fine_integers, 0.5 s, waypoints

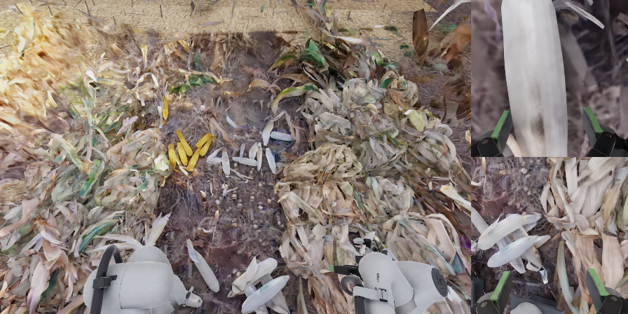R 351 -414 586, 24 37 -90, 10 -93 -36, 90. L 246 307 214, -15 -4 -99, -96 26 14, 89. Camera 146 -10 1547, 61 4 -79, 6 -100 0
35143,-41420,58571,-27365,-760,-3613,9048,24610,30731,21404,18305,-23691,-948,8929

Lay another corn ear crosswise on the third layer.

35118,-41419,58563,-27365,-760,-3606,9049,25446,30455,21101,18426,-23646,-763,9003
